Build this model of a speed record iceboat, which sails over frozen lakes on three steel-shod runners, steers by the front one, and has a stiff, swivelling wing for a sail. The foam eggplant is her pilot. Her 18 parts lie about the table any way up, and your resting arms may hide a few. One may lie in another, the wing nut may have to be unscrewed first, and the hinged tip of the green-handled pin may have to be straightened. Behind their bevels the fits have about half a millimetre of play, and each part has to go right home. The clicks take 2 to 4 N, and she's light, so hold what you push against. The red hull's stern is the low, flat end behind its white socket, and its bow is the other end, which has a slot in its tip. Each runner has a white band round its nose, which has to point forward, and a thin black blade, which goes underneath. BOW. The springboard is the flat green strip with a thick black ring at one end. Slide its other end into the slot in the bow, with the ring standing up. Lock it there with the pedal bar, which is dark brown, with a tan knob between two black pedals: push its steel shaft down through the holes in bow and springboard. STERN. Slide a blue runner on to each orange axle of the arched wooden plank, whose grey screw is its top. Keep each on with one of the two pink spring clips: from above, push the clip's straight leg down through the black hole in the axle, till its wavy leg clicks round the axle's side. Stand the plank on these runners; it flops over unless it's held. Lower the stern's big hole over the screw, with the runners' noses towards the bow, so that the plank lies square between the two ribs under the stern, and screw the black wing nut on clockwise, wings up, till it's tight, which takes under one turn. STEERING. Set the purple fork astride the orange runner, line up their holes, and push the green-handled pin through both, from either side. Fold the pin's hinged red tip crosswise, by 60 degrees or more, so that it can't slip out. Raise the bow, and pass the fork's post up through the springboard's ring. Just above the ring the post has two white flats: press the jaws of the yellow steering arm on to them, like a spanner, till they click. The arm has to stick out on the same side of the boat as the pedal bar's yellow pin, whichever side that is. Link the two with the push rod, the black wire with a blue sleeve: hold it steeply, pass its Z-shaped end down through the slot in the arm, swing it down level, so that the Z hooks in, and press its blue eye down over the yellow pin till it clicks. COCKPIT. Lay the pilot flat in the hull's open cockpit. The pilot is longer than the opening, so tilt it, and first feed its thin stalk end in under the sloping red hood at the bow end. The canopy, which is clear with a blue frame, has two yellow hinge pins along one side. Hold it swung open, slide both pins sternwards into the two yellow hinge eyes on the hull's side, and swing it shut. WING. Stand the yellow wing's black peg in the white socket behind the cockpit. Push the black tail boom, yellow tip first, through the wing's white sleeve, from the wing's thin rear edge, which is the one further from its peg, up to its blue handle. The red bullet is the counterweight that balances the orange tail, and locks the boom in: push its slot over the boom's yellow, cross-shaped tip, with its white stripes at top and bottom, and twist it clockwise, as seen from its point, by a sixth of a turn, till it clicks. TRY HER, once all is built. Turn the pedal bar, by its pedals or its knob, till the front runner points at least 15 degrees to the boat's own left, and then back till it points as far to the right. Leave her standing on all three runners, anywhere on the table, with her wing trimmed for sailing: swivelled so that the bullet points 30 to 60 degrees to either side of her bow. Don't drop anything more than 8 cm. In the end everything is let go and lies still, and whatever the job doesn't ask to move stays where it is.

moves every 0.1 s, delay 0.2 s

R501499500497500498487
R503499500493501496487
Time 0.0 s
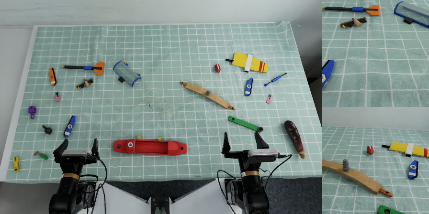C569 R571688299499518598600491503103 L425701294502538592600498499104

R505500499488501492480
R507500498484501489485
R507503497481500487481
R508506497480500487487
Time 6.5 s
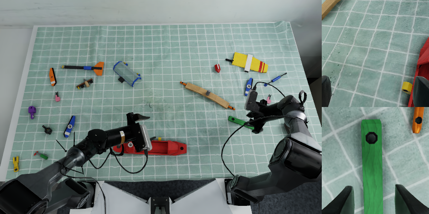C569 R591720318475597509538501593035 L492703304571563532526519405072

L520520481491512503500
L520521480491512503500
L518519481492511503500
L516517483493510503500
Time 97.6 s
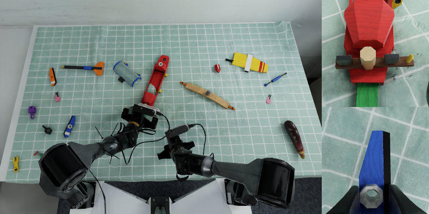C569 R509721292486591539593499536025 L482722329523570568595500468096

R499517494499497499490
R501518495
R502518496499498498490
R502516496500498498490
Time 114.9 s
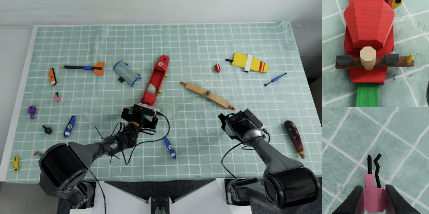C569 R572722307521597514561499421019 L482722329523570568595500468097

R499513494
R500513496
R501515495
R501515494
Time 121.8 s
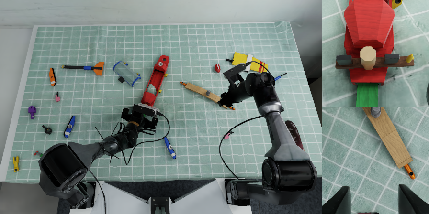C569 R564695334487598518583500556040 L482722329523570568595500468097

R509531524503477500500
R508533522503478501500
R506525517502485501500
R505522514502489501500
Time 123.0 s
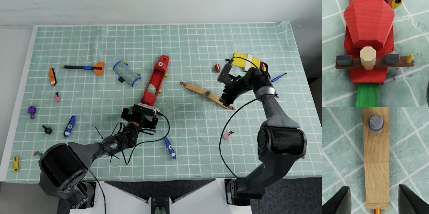C569 R566713344478597512548500588041 L482722329523570568595500468097

R501516502
R501515501500500500500
R501512501
R501509500
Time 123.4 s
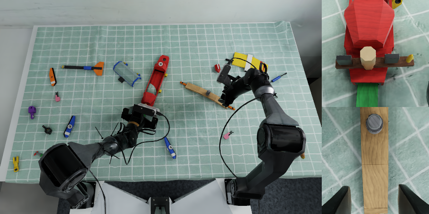C569 R566715344478597512548500588041 L482722329523570568595500468097

R501508500
R501508500
R501508500
R501506499
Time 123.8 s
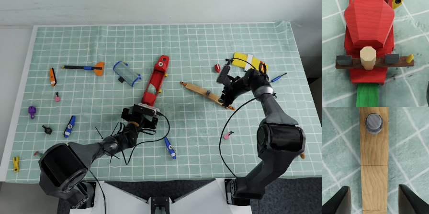C569 R566717344478597512548500588041 L482722329523570568595500468097

R501504500
hold
hold
hold
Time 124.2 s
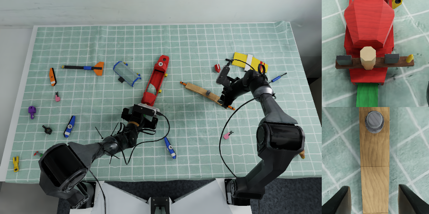C569 R566718344478597512548500588041 L482722329523570568595500468097

hold
R500504501
R498508502
R497513503501501500500
R495515502
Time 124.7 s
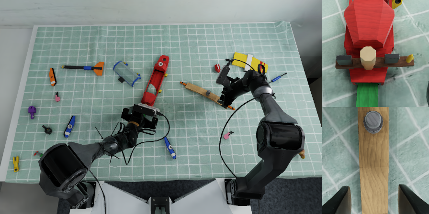C569 R566719345478597512548500587041 L482722329523570568595500468097

R494515502
R495510502
R495508502
R495508502
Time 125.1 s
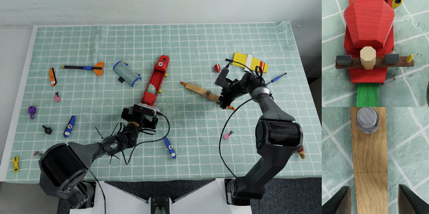C569 R566724345478597513550500587041 L482722329523570568595500468097

R495508501
R495508500
R495507501
R495506501
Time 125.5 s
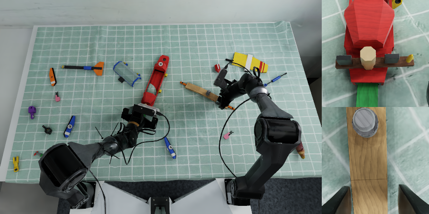C569 R565726346478597513550499587041 L482722329523570568595500468097

R496504500
R496502500
R496501500
R497501499
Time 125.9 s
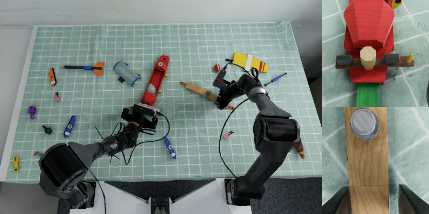C569 R565728346478597514550499587041 L482722329523570568595500468097

R497500499
R497500499
R497500500
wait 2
R500500500500500501476
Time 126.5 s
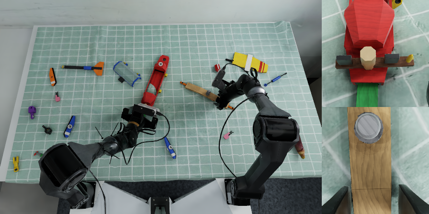C569 R564728346478597513549499587041 L482722329523570568595500468097

R500500500500500501476
R500500500500500500488
R500500500500500500487
R500500500500500500487
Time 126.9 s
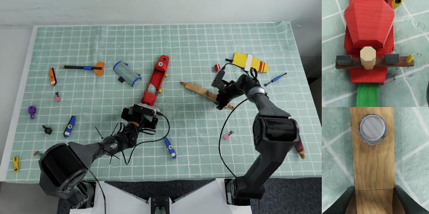C569 R564728346477597513549499587030 L482722329523570568595500468097

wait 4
R500496500
R500493500
R500489499
R500486500
R500486501
R501488502
R502489503
R502490503
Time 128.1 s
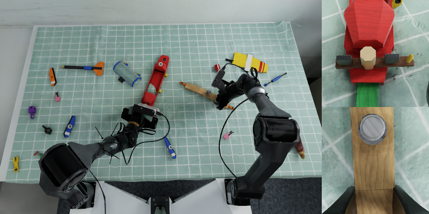C569 R564727345477597512549501587030 L482722329523570568595500468097

R501490503
R501490504
R501492503
R501495502
hold
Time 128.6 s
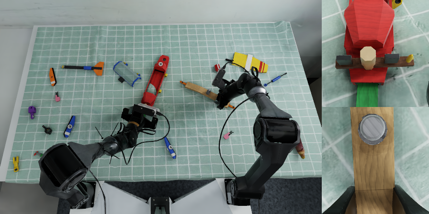C569 R564725346477596513549499587030 L482722329523570568595500468097

hold
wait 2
L496497500498497497495
L491494499496494494495
L485491499494490489495
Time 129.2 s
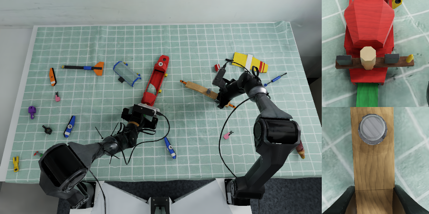C569 R564725346477596514549499587030 L482721329523570568595500468095

L480491499492486485495
L478492499491484483495
L479493500490484483495
L480494501490485484495
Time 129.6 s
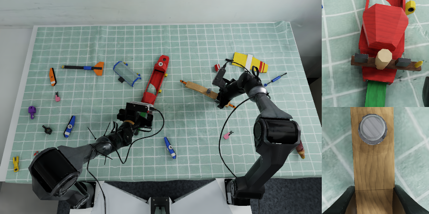C569 R564725346477596514549499587030 L477718329524571567597484482087

L481494501490485484495
L480495501491484484495
L480496502491484484495
L480497502490484485495
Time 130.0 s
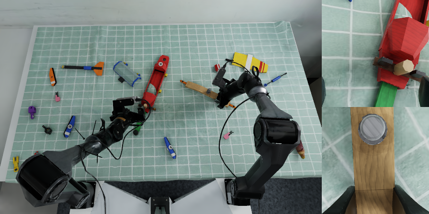C569 R564725346477596514549499587030 L471715329525572564594467501081

L480497502490484485495
L480497502490484486495
L479497503491482485495
L479496503491482485495
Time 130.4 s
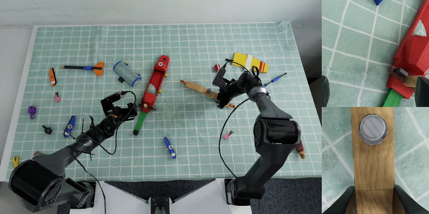C569 R564725346477596514549499587030 L463714330525575561584452524073

L479496503491481485495
L479496503491481485495
L479496502490481486495
L478496502490482487495
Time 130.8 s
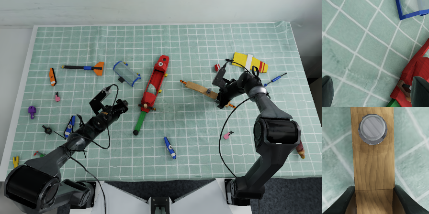C569 R564725346477596514549499587030 L456713331525576560567442547066

L477496502491482487495
L476496502492482488495
L476496501492481488495
L476496501491480488495
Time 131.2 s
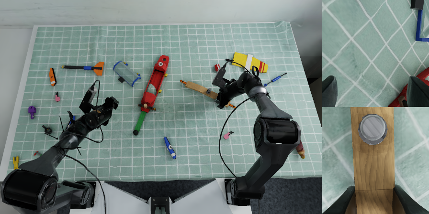C569 R564725346477596514549499587030 L449713331523579556549440564060

L475496500491480488495
L475497499492481489495
L475497498492481490495
L475497497492480490495
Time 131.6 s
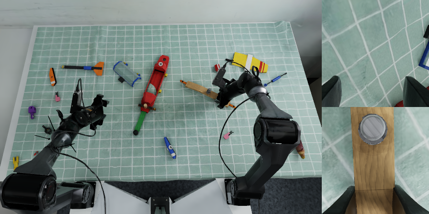C569 R564725346477596514549499587030 L440713330521582553520443580052

L474498496491480490495
L473498494491480491495
L473498493492480491495
L474499492492479491495
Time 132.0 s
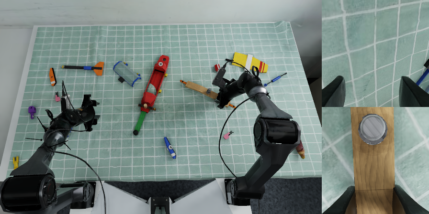C569 R564725346477596514549499587030 L432713329519585550497450586046

L474499492492479491500
L474499491491479492500
L474499490491479492500
L474500488491479492500
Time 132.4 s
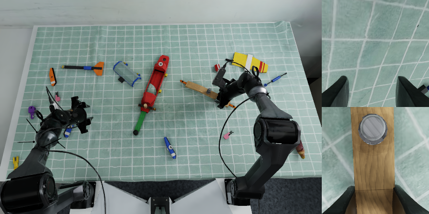C569 R564725346477596514549499587030 L423713326515588545468461586040

L474500487492479492500
L475500486492479493500
L476501486491479493500
L476501485491478493500
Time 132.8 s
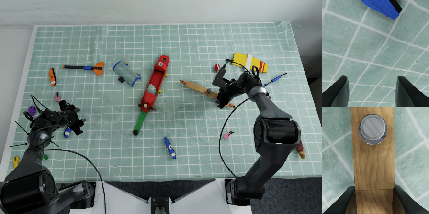C569 R564725346477596514549499587030 L415713321513591540444473578040

L477501484491478493500
L478502482491478493500
L478502482491478494500
L480503481491478494500
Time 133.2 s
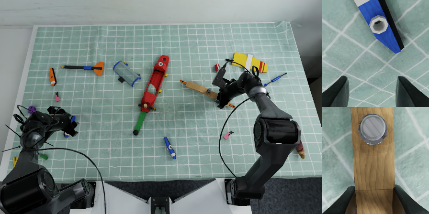C569 R564725346477596514549499587030 L407714317510593536424484563040

L482503482491480494500
L487503486493485495500
L489504488494488496500
L491506490495489496500
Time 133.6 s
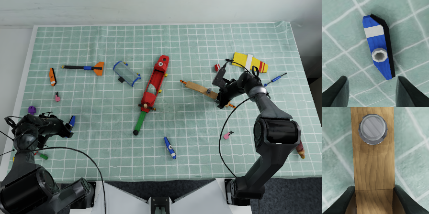C569 R564725346477596514549499587030 L401714311508595530411493546040

L492507490495489496500
L494507491495491497500
L496509493496495497500
L499511495496497498500
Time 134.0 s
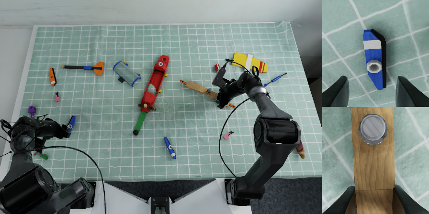C569 R564725346477596514549499587030 L398715309507595529407496536040

L500513496496498498500
L500513497497498498500
L500510497497499499500
L500508497
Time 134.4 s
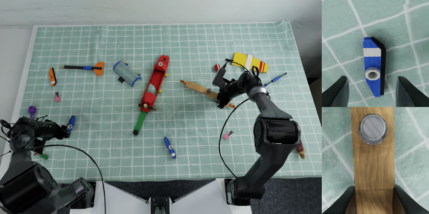C569 R564725346477596514549499587030 L398717308507596527405498532040

L500506498
L501506497
L501505497
L501505497
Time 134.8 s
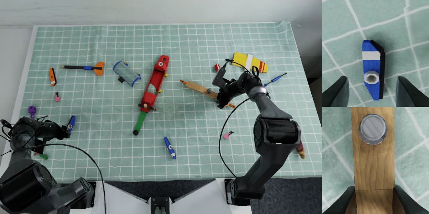C569 R564725346477596514549499587030 L397717308507596527405498532040

L501504498
L501503498
L500502499
hold
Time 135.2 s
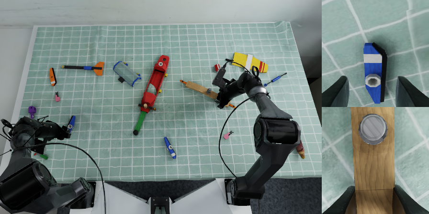C569 R564725346477596514549499587030 L398719308508596525405500532040

hold
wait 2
L500504501502501499500
L500508503504503498500
L500513504506504498500
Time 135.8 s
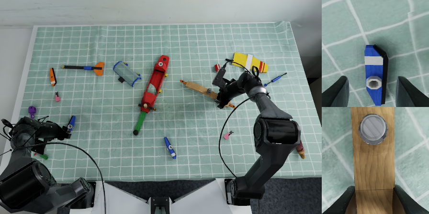C569 R564725346477596514549499587030 L398719308508597525405500532040

L500514505506504498500
L500513505506503498500
L499509504504502499500
L499507504503501499500
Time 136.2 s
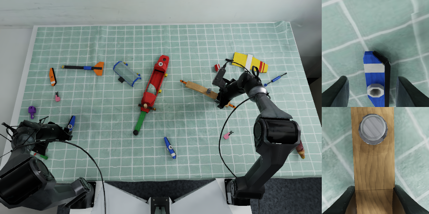C569 R564725346477596514549499587030 L398724309512595529407500537040

L499507504
L500508503
L500506503
L500506503
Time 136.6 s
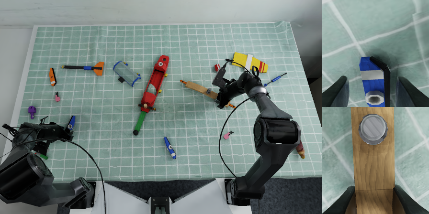C569 R564725346477596514549499587030 L398727310513594531408500538040

L500505503
L501504502
L501502502
hold
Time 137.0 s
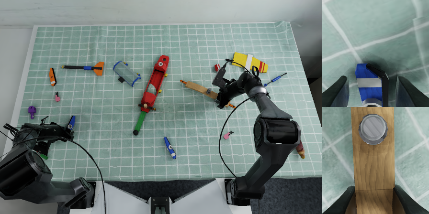C569 R564725346477596514549499587030 L398729310513594531407500537040

hold
hold
hold
L501499501501500500473
